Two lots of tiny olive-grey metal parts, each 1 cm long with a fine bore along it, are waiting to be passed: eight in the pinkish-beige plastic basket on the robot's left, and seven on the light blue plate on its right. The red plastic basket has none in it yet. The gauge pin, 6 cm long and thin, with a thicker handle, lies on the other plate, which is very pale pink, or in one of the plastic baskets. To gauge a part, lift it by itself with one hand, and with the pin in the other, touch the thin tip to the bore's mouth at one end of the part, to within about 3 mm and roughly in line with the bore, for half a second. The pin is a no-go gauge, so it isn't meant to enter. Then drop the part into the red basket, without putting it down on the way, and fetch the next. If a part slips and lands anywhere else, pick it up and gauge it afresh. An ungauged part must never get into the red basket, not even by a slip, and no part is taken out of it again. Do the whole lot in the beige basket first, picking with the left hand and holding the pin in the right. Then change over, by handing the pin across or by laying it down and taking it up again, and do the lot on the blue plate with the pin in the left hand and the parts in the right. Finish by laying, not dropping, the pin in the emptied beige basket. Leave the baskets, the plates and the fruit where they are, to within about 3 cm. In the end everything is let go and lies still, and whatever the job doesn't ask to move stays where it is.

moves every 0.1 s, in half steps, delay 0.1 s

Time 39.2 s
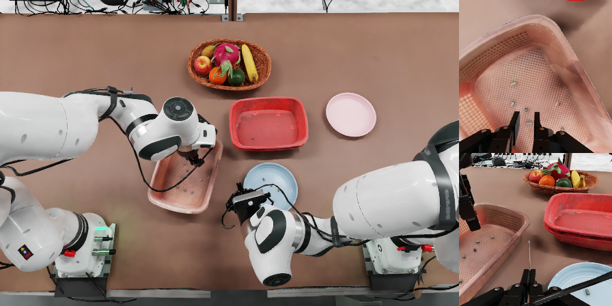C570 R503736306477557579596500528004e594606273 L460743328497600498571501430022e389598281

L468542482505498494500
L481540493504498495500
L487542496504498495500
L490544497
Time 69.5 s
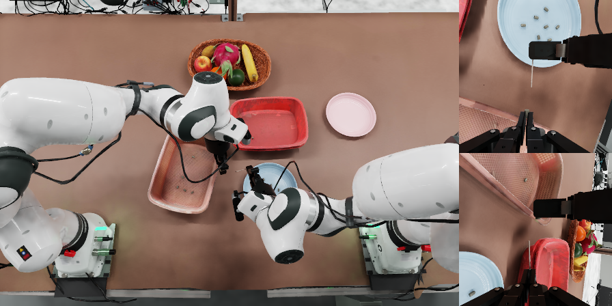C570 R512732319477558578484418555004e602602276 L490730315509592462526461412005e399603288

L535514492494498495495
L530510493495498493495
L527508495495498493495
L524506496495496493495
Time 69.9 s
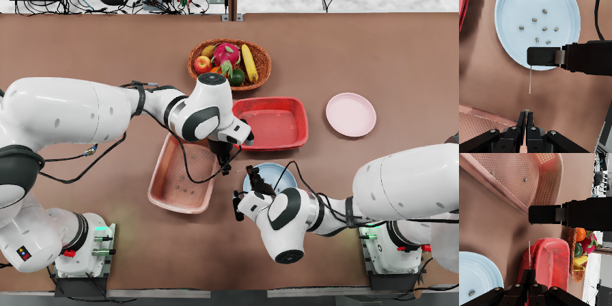C570 R512731319477558578484418555004e602602276 L492731315509592461525460412005e400604289

L522506495495496493495
L522506495495496493495
L519508498496498494495
L514508503
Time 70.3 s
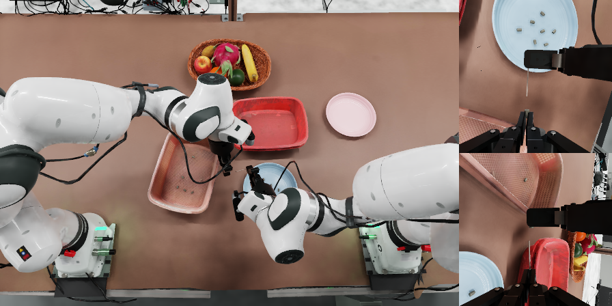C570 R512731319477558578484418555004e602602276 L494731314510591460527458413005e401604290

L509506504
L505502504
L500500504
hold
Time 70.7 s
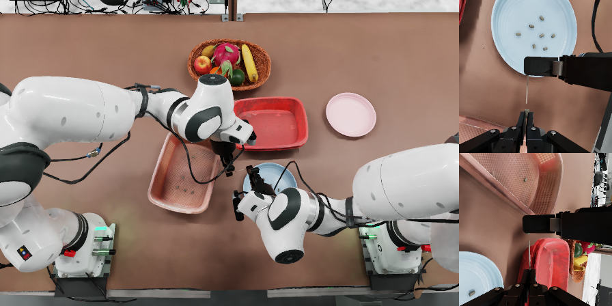C570 R512731319477558578484418555004e602602276 L495733314512590459526457413005e402605291

hold
hold
L497498496
hold
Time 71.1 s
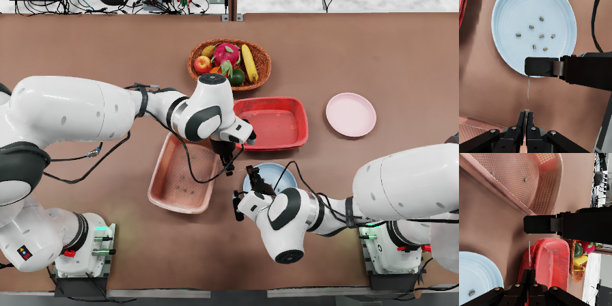C570 R512731319477558578484418555004e602602276 L496732315512590459525457413005e402605291

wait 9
L500498500
L502496501
L504496502
L506496501
L508496502
L510496503
L510496503
L512496503
L512496503
L512498503
L510498503
L510498503
L510498503
L510498503
L510500503
L506502501
L504504500
L503506499
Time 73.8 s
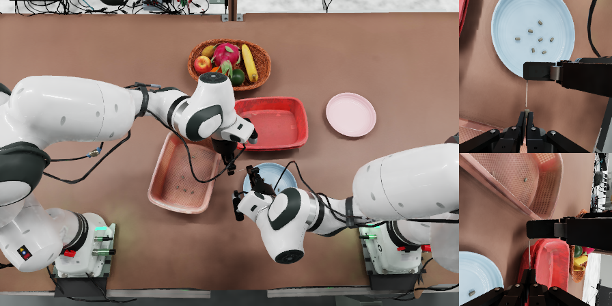C570 R512731319477558578484418555004e602602276 L497731315513591459525458413005e402605291

L500506500
L500506500
L499504502
hold
hold
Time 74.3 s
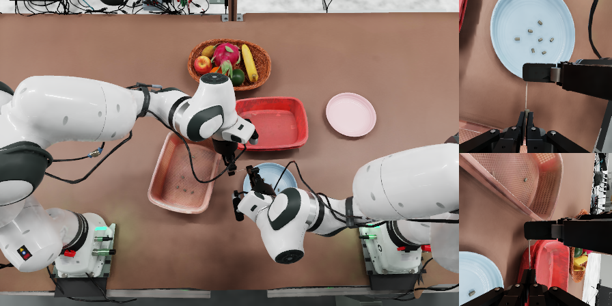C570 R512731319477558578484418555004e602602276 L497732315513590459525457413005e402605291

hold
L496498500
L496498500
L496498500
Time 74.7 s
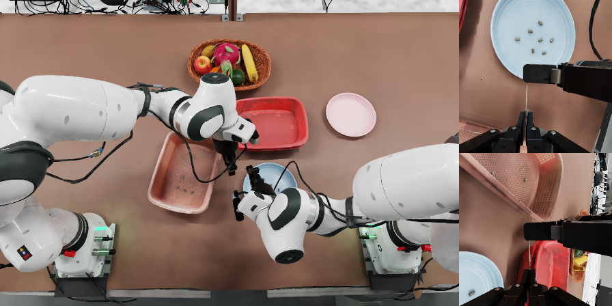C570 R512731319477558578484418555004e602602276 L497732315513590459526457413005e403605292

hold
hold
hold
hold
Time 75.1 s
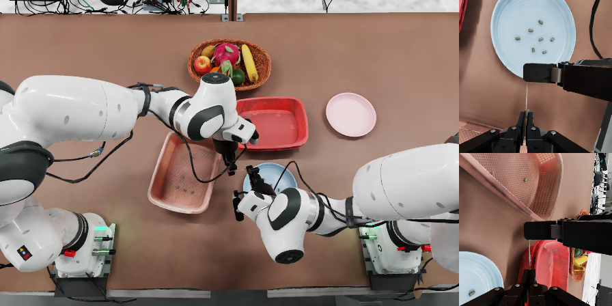C570 R512731319477558578484418555004e602602276 L497732315512590459526457413005e403605292

L501498503
L504498502
L504498502
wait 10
L504502502
L504504502
L504504502
L504504502
L504502502
L504502502
hold
hold
hold
R496498498
R496498498
R496498498
R496498498
R496498498
R496498498
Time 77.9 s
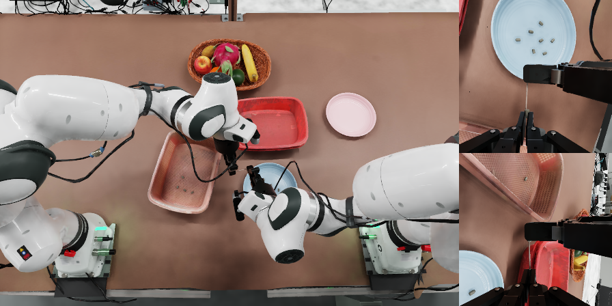C570 R512732319477558579484418555004e602602275 L498732315512590459526457413005e403606292

R496498498
R496498498
R496498498
R496498498
R496498498
R496498498
R496498498
R496498498
R496498498
R496498498
R496498498
R496498498
R496498498
R496498498 L487500498
R496498498 L474500494
R496498498 L457502506
L440502518
L448502544
R508506502 L457498566
R517512506 L476498577503504499495
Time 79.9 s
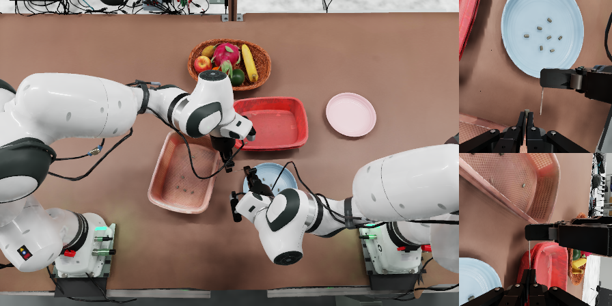C570 R510730318475557578485418555004e602602275 L494734319512591459528458414005e403606293

R520514510 L495500580504506500495
R520514510 L517504575505508503495
R518512509 L531510569507508503495
R514508509 L542512565506506505495
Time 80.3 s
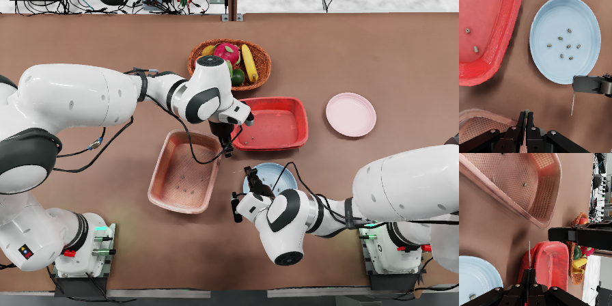C570 R511731318476557578484418555004e602602275 L495733333512593464528462412005e404608296

R507504508 L548510561508504506495
R502500505 L551508560507502508495
L553506559509502509495
L554510558509502509495
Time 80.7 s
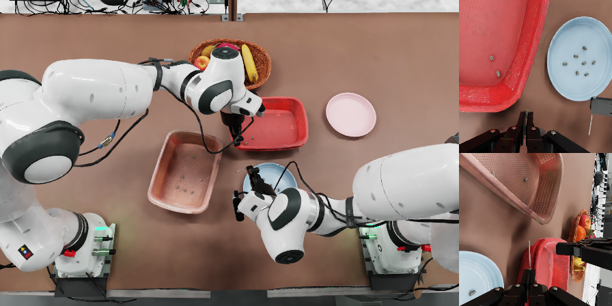C570 R512732319477558578484418555004e602602275 L503735343511595470527469409005e410614302

L553516559512502508495
L548530557512502508495
L542544556514502509495
L532558549511502510495
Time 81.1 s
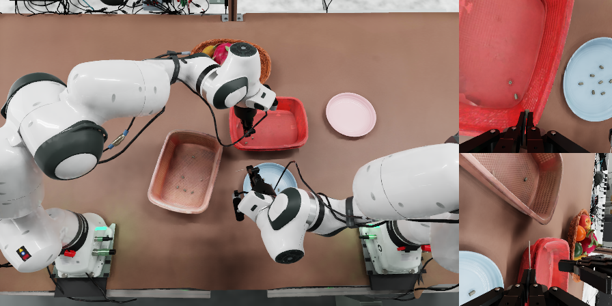C570 R512732319477558579484418555004e602602276 L512737353508597478528477407005e417621305

L526566544512502508495
L518562536510502507495
L514554531509500504495
L507532521505500503495
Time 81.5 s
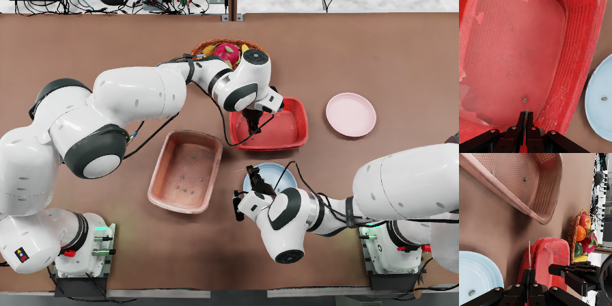C570 R512732319477558579484418555004e602602276 L516747359504599484528484405005e423629308

L503514512
L497500507502500501517
L494494504502500501517
L492494503502500501517
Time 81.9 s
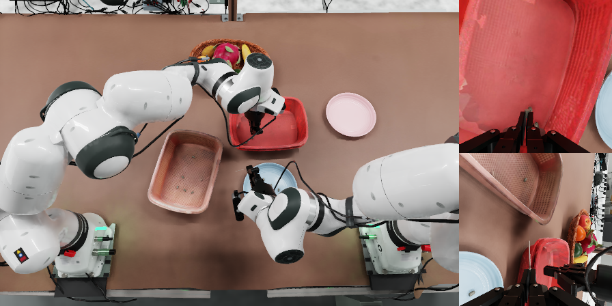C570 R512731319477557579484418555004e602602276 L518750361504599486528485405011e425633309

L491496500502500501506
L492496498
L493496497
L494496495
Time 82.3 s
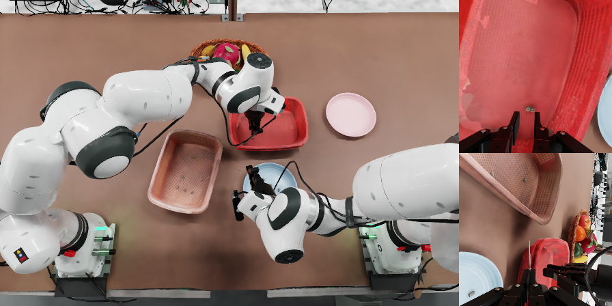C570 R512731319477557579484418555004e602602276 L518750361503599487528486405022e425633309

L494496495
L493496497
L493496497
L495498497
L482462487501512498500
L470428474504526497500
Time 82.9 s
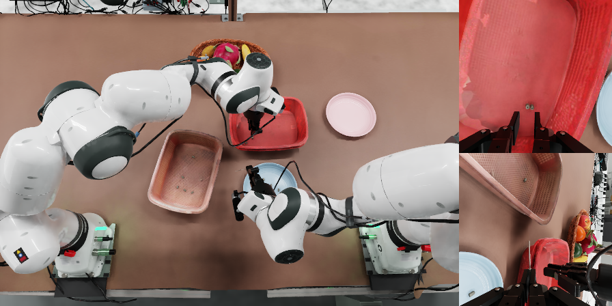C570 R512731319477557578484418555004e602602276 L517749361503599487528487405022e424631308

L453422459504534497500
L441428447504538495500
L429456436504536497500
L423480434502536496500
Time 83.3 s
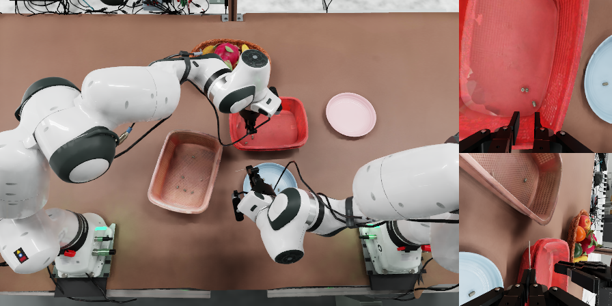C570 R512731319477557578484418555004e602602275 L512740357502599490516490402022e419622304

L421496433502534496500
L422502436502534496500
L423500438502534496500
L423496438502534496500
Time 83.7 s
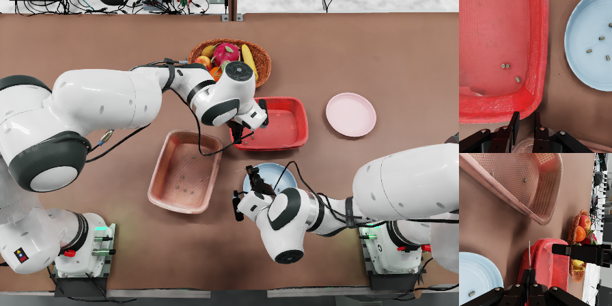C570 R512731319477557578484418555004e602602275 L501739348501600492502492400022e411613298

L425492439502534496500
L427490440504534497500
L428490443504534497500
L430490444504532497500
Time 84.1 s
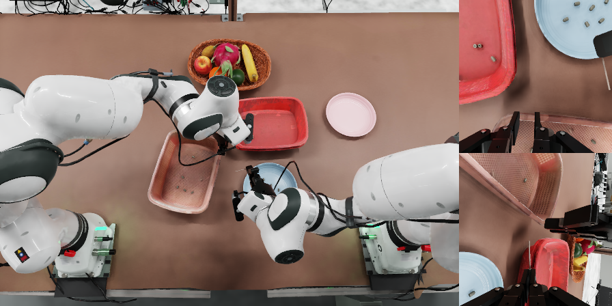C570 R512731319477557578484418555004e602602275 L489739339500600493488493401022e404606292

L430490444504532497500
L431488444504532495500
L431488444504534495500
L431486446504534495500
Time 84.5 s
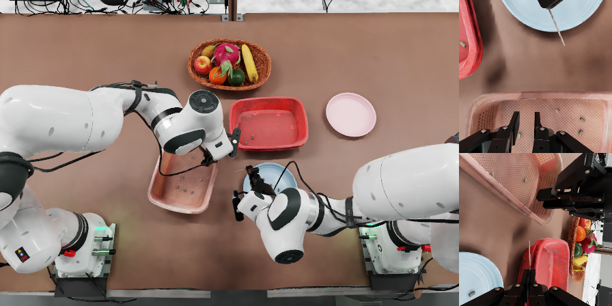C570 R512731319477557578484418555004e602602275 L479740330500600495475495403022e396601285

L432486447504534497500
L432486447504532497500
L435488446504532497500
L437490447504534497500
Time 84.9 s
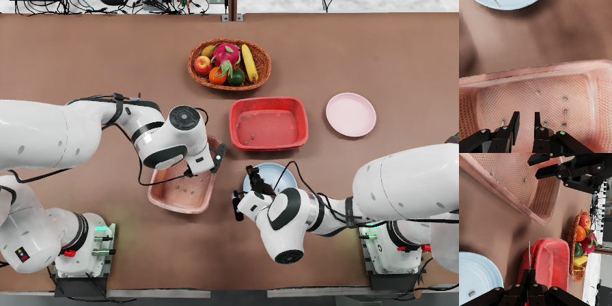C570 R512731319477558578484418555004e602602275 L467740321499600497461497408022e388597278

L440502449504534497500
L445512449504534495500
L457532455502526496500
L467544462502518496500
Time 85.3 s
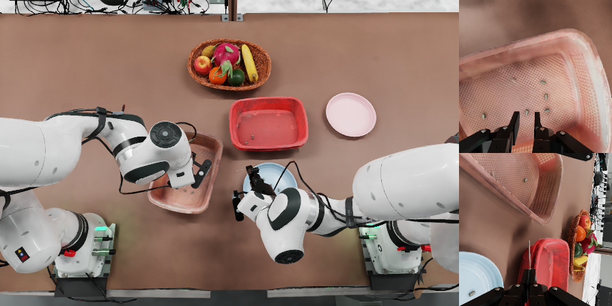C570 R512731319477558578484418555004e602602275 L456742313498600500449499414022e382596272

L485536475499512497500
L500536487499510497500
L510538494499508497500
L517540497499508497500
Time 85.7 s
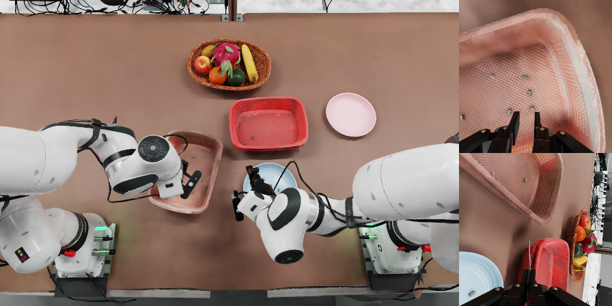C570 R512731319477558578484418555004e602602275 L450748309499600501446500416022e381595271

L519544498498506499500
L521536499
L521532502
L522528504
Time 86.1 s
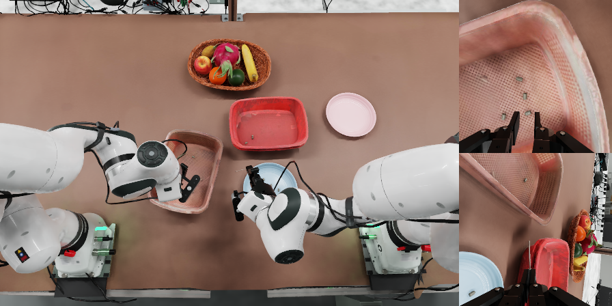C570 R512731319477558578484418555004e602602275 L449752308500600501444500417022e384596274

L522526506
L521526508
L521528508
L519526507
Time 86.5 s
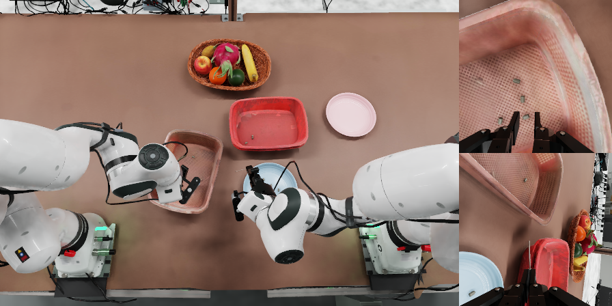C570 R512731319477558578484418555004e602602275 L449755307499600501443500418022e387597276

L521520508
L520516510
L522510510
L522508510
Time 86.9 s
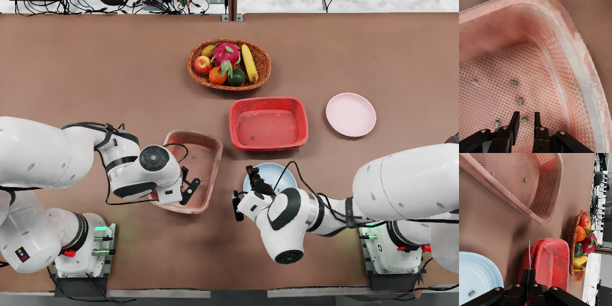C570 R512731319477558578484418555004e602602275 L449757307499600501443500418022e389597278

L522508510
L522508510
L522508510
L519508507
L514506503
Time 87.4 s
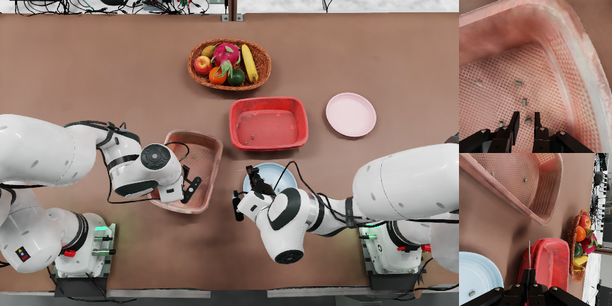C570 R512731319477558578484418555004e602602275 L450758308500600501444500417022e390598279

L507504499
hold
L497496496
L496494498
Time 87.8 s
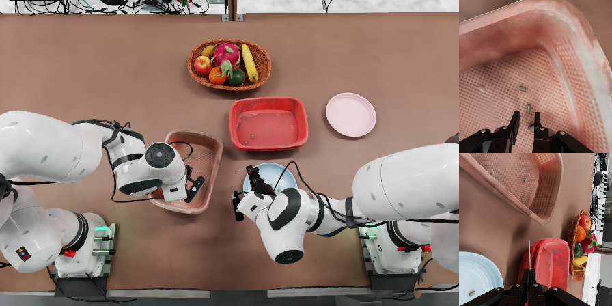C570 R512731319477558578484418555004e602602275 L452759308500600499443499418022e392599281

L496494500
L496494500
L496494500
L496494500
L496494500
L496494500
L496494500
L496494500
L496494500
L496496500
L496498498
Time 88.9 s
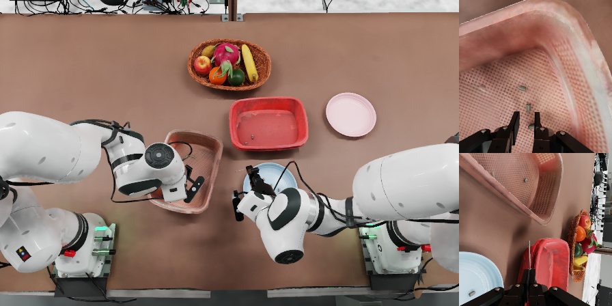C570 R512731319477558578484418555004e602602275 L452758308500600500443500418022e391598280

hold
hold
hold
hold
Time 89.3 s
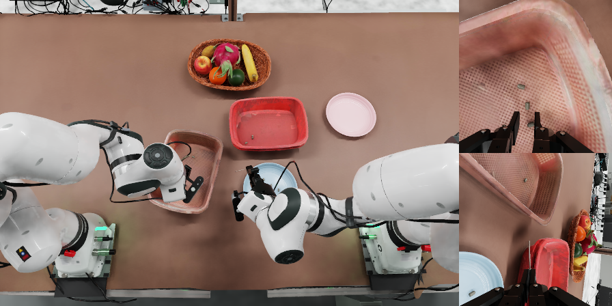C570 R512731319477558578484418555004e602602275 L452758308500600500443500418022e391598280

hold
L503508499499496502500
L503514499499492502500
L503520499499490502500
L503524499499492502500
L503528499
